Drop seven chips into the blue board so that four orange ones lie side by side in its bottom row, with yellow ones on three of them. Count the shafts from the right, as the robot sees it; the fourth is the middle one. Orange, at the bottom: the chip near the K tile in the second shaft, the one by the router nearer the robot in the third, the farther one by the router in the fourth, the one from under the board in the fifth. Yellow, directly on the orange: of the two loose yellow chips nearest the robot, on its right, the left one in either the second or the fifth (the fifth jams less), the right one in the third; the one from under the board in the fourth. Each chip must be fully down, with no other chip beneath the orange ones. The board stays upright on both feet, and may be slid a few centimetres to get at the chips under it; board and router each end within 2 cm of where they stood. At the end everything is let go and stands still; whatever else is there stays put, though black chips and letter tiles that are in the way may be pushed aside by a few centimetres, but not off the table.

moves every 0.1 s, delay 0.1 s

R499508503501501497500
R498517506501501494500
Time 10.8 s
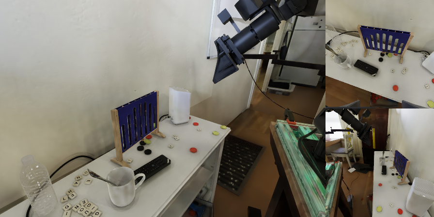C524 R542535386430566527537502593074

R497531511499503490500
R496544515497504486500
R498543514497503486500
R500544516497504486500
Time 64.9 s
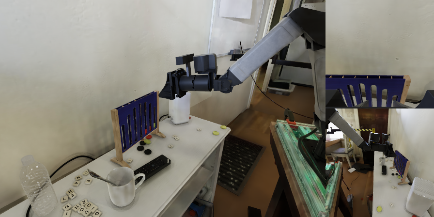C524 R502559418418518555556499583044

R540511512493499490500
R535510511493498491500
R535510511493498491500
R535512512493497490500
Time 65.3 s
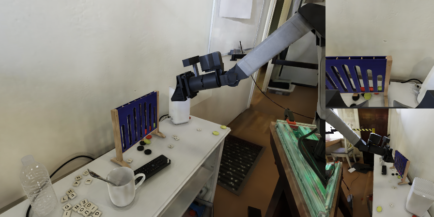C524 R514566423424535554558500582044

R532510511494497491500
R531508513494496491500
R529505515495496491500
R525500516496496492500
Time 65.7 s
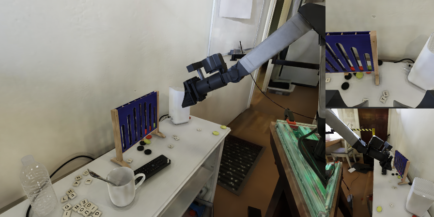C524 R527576427431554548558501581044

R523499520497496493500
R524505519496496491500
R524510518496496491500
R526517519495496489500
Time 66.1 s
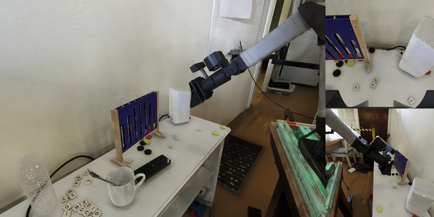C524 R536579433438565543558501581044

R528519518494496488500
R526517519494496489500
R527516521495496490500
R527516522495496489500
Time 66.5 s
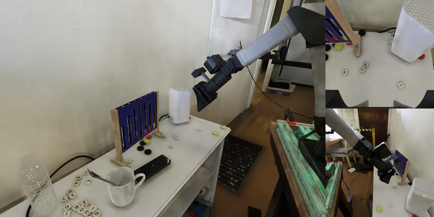C524 R546586438449578535558501581044

R526516520495496489500
R527518520495496489500
R529519521494497489500
R528518521495497489500
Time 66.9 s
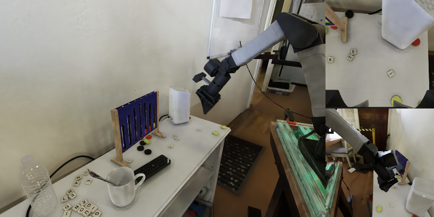C524 R556593444460588526558501582044

R530518522495497489500
R531519523495497487500
R531518523496497488500
R533520524496497487500
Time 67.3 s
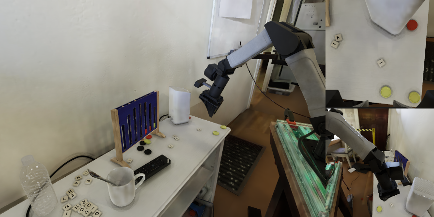C524 R565599449471594516557503582044

R535521523495498486500
R533520524496498486500
R531518521497498487500
R527514518497498489500
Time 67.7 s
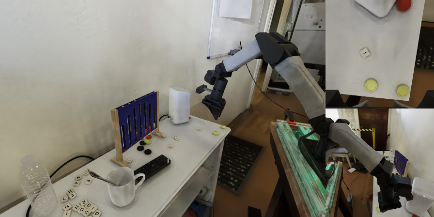C524 R574606455484599507557503582044

R523511516498498491500
R520509515499498493500
R515506510500498495500
R513505508500498495500
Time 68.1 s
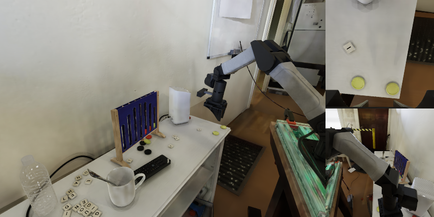C524 R579610459492600503557502582044

R513505506499498495500
R513505507499498495500
R514506507499499495500
R513506506499499496500
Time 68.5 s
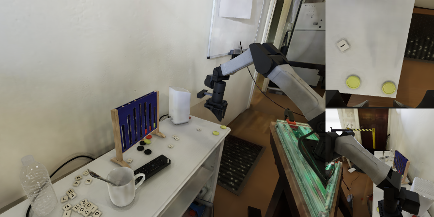C524 R581611460496600501556501583044

R512505506499499496500
R512505506499499496500
R510504505500499497500
R509503503
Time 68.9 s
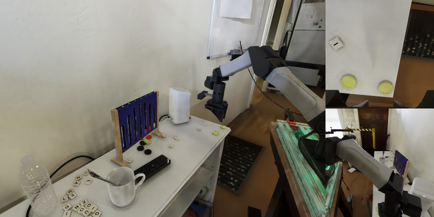C524 R583613461498600500556501583044

R508501502
R508501502
R507501502
R507501502
R506501501
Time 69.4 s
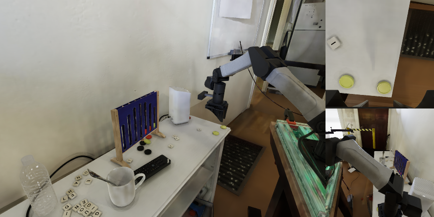C524 R584613462499600500555501583044

R504501501
R502501499
R501501499
R500502499
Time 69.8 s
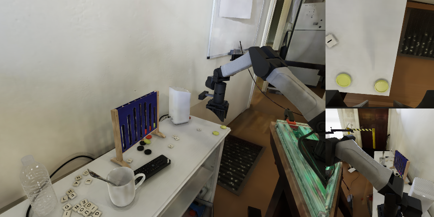C524 R585613463500600500555500583044

R500501499
R500501498
R500501499
R500501498
R500501498
R500501498
R500501498
R500501498
hold
R500501498
R500501498
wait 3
R500508500
R501515500
R501522500
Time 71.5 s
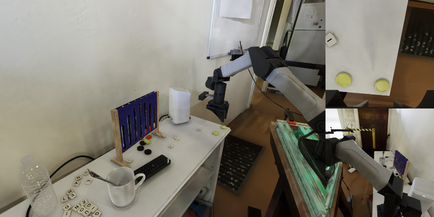C524 R585614462500600500555500584044

R501523500
R501518500
R500513502
R500509504
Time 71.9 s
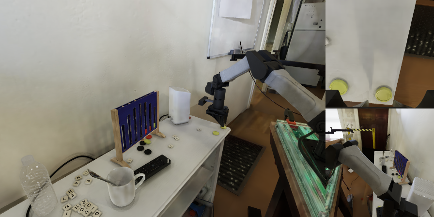C524 R586621461501600498555501584044

R499509504
R499507504
R500507503
R500507504
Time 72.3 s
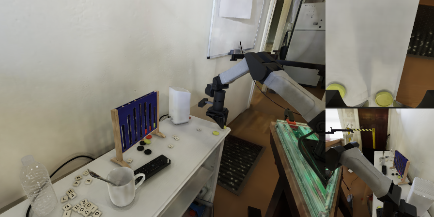C524 R586623461501600498555501584044

R499507503
R500508503
R500506503
R500503503
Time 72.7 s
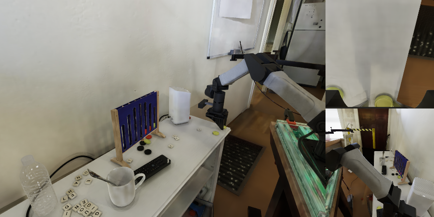C524 R586625461501600499555501584044

R500502503
R500502503
R500502503
R500502503
R500502503
R500502502
R500502502
R500502502501500500478
R500502502501500500478
R500502500500500500490
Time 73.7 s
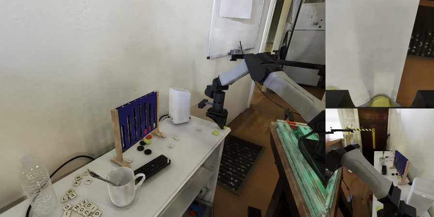C524 R586625462501600500555500583031

R500502500500500500494
R500502500500500500494
R500502500500500500494
R499497502500500501504
R498492505501500502500
R496482510502500504500
R494473514503500505500
R492459520505500507500
R488447525507500509500
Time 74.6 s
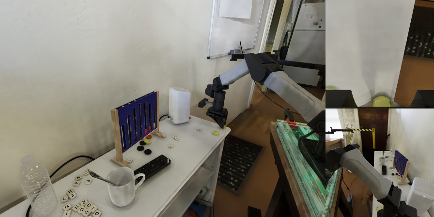C524 R586624462500600500556500583029

R479438514509499512500
R471430505511499514500
R458426490514499518500
R448429480516499522500
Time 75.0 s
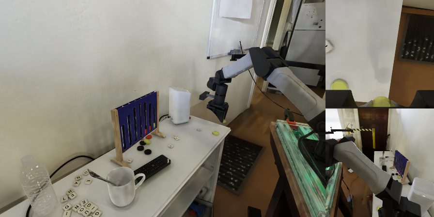C524 R584614465492599506557500582029

R455447478509499517500
R457457474505499515500
R461465477506500515500
R461463473507500516500
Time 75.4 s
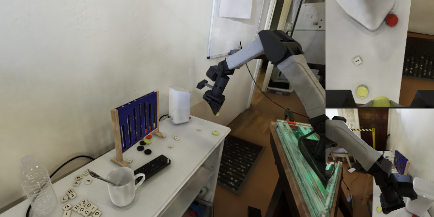C524 R573602461477596517555498583029

R468462481506500513500
R464458480507500513500
R463459479508500515500
R460459473508500516500
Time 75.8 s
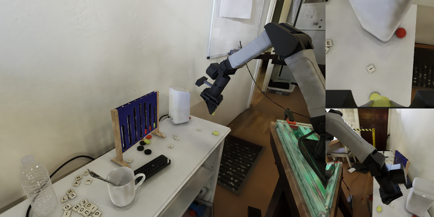C524 R564598455466591525556498583029

R468464478505499513500
R468463478505499513500
R466463477507500514500
R462460472508500516500
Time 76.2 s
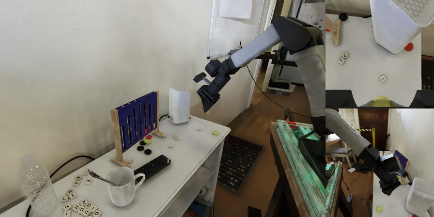C524 R555593450456584531556499583029

R469464477506500512500
R470464477505500512500
R469464478507501514500
R466462473508501515500
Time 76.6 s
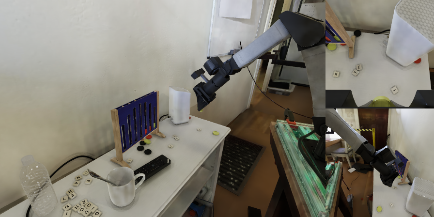C524 R546588444447577536555499583029

R475466477506500511500
R475466478506501511500
R473466479507502513500
R469463476508502514500
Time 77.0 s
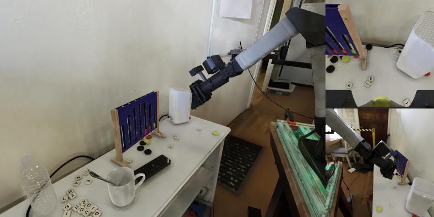C524 R536582438436565541554500584029

R476468478505501511500
R477467479506501511500
R475465479507502513500
R470462476508502515500
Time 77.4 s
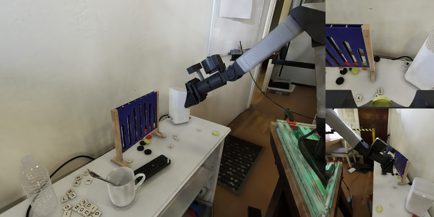C524 R527578432429554546554500584029

R465462472508501516500
R465462475509502516500
R469466479508503515500
R469471482507503514500
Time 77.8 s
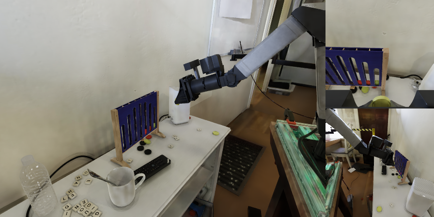C524 R514569425421536550553499585029

R468479485506503513500
R469488487505502511500
R471489491505502509500
R472483495505502510500
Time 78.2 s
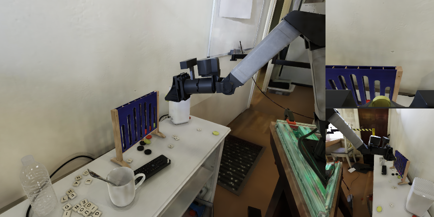C524 R504565421418520553554500584029

R473476498505502510500
R476476498505501509500
R483480497503500507500
R484482497503500506500
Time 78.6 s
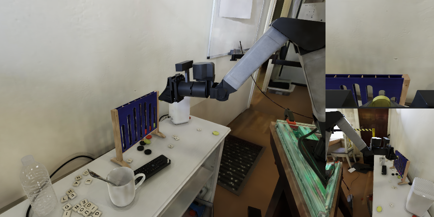C524 R498563421417511555555500583029

R484482497503500505500
R483481497503500506500
R483480496503499506500
R484481497503499505500
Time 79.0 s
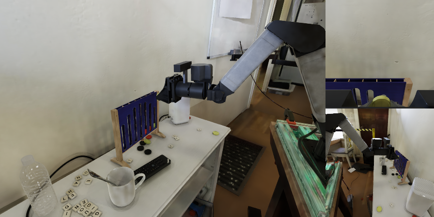C524 R496563422417507556556500583029

R485482497503499505500
R485482496503499505500
R487483495503499504500
R489483495502499503500
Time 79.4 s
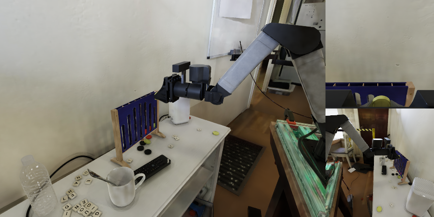C524 R494562422417505556556501583029

R490482495502499503500
R490482495502499503500
R491483495502499503500
R491483495502499503500
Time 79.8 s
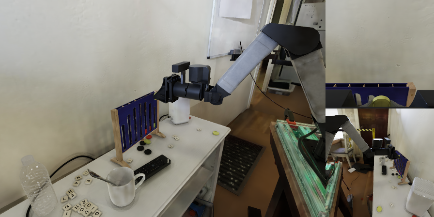C524 R493562422417504556556501583029

R493486496
R496491498
R499494500
R500496500
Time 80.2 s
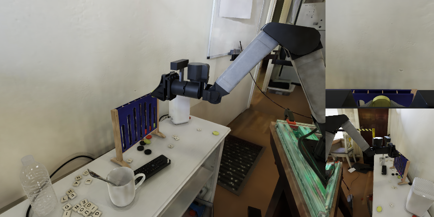C524 R491559421416501555555501584029

R500497500
R500496500
R500496499
R500496499
R500496499
R500496500
R500496500
R500496500
R500496500
R500496500
R500496500
R500496500
R500496500
R500497500
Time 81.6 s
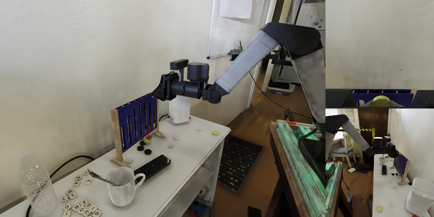C524 R491559421417501555555500583029

R500498500
hold
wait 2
R496498501
R491496503
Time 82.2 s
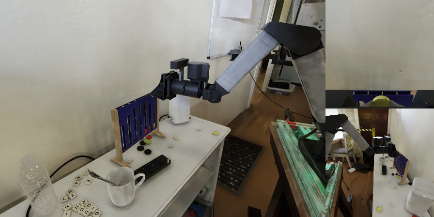C524 R491558421417501555555500583029

R485496504
R483500505
R487509503
R488522503499500497500
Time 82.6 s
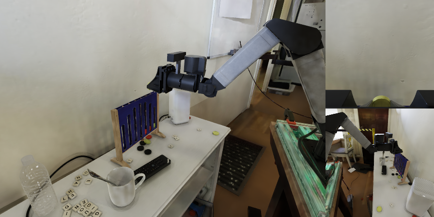C524 R486550423416496555555501584029

R489532504498501495500
R489535504498501494500
R492533503498501494500
R492530503498500495500
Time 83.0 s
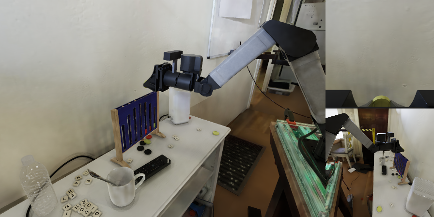C524 R483550424417495555555501583029

R491530503498500495500
R491531503498500495500
R493533502498500495500
R494533502498500495500
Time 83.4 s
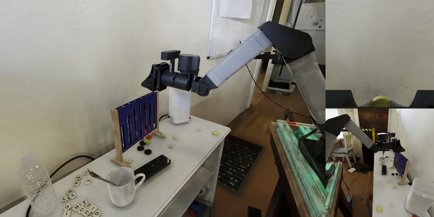C524 R481550424417495555555501583029

R495533501498500494500
R495531501498500495500
R496530501498500495500
R497531500498500495500
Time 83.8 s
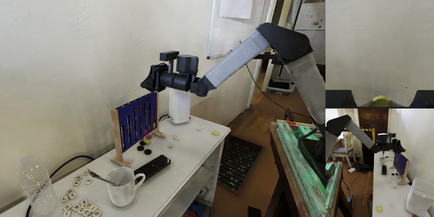C524 R480550425417495555555501583029

R498531500498500495500
R498531501498500495500
R499527500498500495500
R499515500499500497500
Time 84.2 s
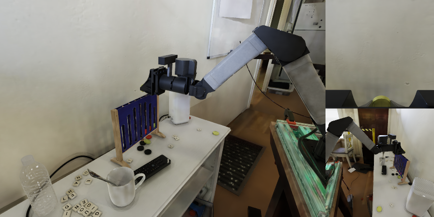C524 R479556425417498555555501583029

R500504500
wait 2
R500503500
R500505500
R500508500499500499500
R500510500
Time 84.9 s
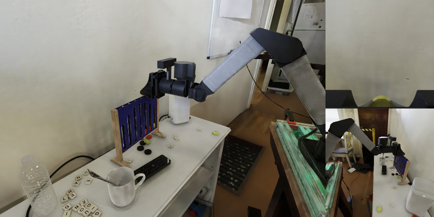C524 R479558425416500555555500584029

R500509500
R500509500499500499500
R500506500
R500504500
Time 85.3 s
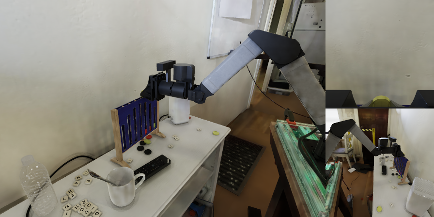C524 R479561425417502555555500583029

R500503500
R500503500
R500503500
R500502500
hold
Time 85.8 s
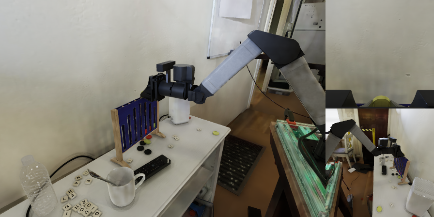C524 R479562425417502555555500583029

hold
hold
hold
hold
